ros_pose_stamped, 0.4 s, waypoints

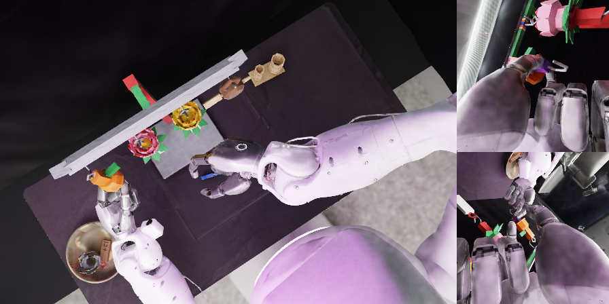R 404 77 321, -1 74 -67, -99 9 12, 30, tips -52 -74 196, -48 -112 196, -27 -77 97, -7 -80 91, 11 -88 81. L 517 234 280, 41 -77 50, 88 19 -43, 11, tips -44 85 189, -45 106 191, -27 77 97, -6 80 92, 12 87 83. Camera 379 24 1045, 6 -5 -100, -58 -81 0
right_pose: {position: {x: 0.4041, y: 0.0769, z: 0.3211}, orientation: {x: -0.598, y: 0.691, z: 0.312, w: 0.260}}
right_gripper: {position: 0.0299}
right_thumb: {thumb_x: -0.0518, thumb_y: -0.0737, thumb_z: 0.1961}
right_index: {index_x: -0.0475, index_y: -0.1120, index_z: 0.1959}
right_middle: {middle_x: -0.0270, middle_y: -0.0772, middle_z: 0.0967}
right_ring: {ring_x: -0.0067, ring_y: -0.0799, ring_z: 0.0908}
right_little: {little_x: 0.0111, little_y: -0.0878, little_z: 0.0809}
left_pose: {position: {x: 0.5174, y: 0.2337, z: 0.2803}, orientation: {x: 0.141, y: 0.482, z: -0.620, w: 0.603}}
left_gripper: {position: 0.0108}
left_thumb: {thumb_x: -0.0440, thumb_y: 0.0854, thumb_z: 0.1890}
left_index: {index_x: -0.0450, index_y: 0.1059, index_z: 0.1908}
left_middle: {middle_x: -0.0272, middle_y: 0.0771, middle_z: 0.0971}
left_ring: {ring_x: -0.0064, ring_y: 0.0803, ring_z: 0.0923}
left_little: {little_x: 0.0120, little_y: 0.0874, little_z: 0.0832}

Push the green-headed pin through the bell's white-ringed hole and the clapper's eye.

right_pose: {position: {x: 0.4040, y: 0.0772, z: 0.3211}, orientation: {x: -0.599, y: 0.690, z: 0.311, w: 0.260}}
right_gripper: {position: 0.0318}
right_thumb: {thumb_x: -0.0518, thumb_y: -0.0738, thumb_z: 0.1961}
right_index: {index_x: -0.0471, index_y: -0.1109, index_z: 0.1956}
right_middle: {middle_x: -0.0271, middle_y: -0.0773, middle_z: 0.0965}
right_ring: {ring_x: -0.0066, ring_y: -0.0798, ring_z: 0.0909}
left_pose: {position: {x: 0.5206, y: 0.2333, z: 0.2785}, orientation: {x: 0.141, y: 0.482, z: -0.620, w: 0.603}}
left_gripper: {position: 0.0000}
left_thumb: {thumb_x: -0.0441, thumb_y: 0.0852, thumb_z: 0.1891}
left_index: {index_x: -0.0447, index_y: 0.1050, index_z: 0.1904}
left_ring: {ring_x: -0.0065, ring_y: 0.0803, ring_z: 0.0922}
